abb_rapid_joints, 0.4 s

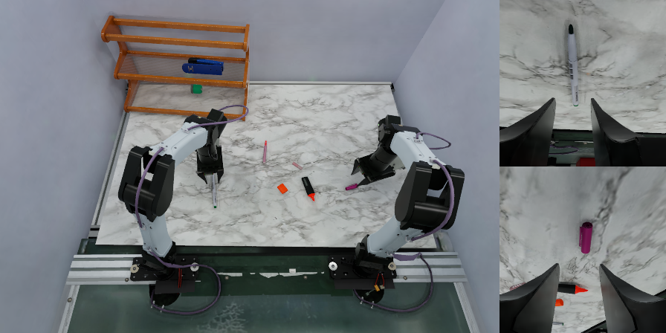R joints -11 95 64 -58 -1 60, 273 -323 60, 2 1 -100, -95 -32 -2, 40. L joints -24 104 76 -60 0 -29, 276 168 58, 2 0 -100, 12 -99 1, 35. Camera -171 52 941, 49 -1 -87, -1 -100 1
T_ROB_R: MoveAbsJ [-11.3,94.5,64.3,-58.0,-0.9,59.6], vmax, fine, tool0;
T_ROB_R: g_MoveTo 39.9;
T_ROB_L: MoveAbsJ [-23.7,104.1,76.1,-60.0,0.3,-29.2], vmax, fine, tool0;
T_ROB_L: g_MoveTo 34.6;

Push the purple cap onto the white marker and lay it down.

T_ROB_R: MoveAbsJ [-11.6,94.6,64.4,-58.9,-0.3,60.0], vmax, fine, tool0;
T_ROB_R: g_MoveTo 39.7;
T_ROB_L: MoveAbsJ [-23.8,104.3,76.1,-60.6,0.6,-29.4], vmax, fine, tool0;
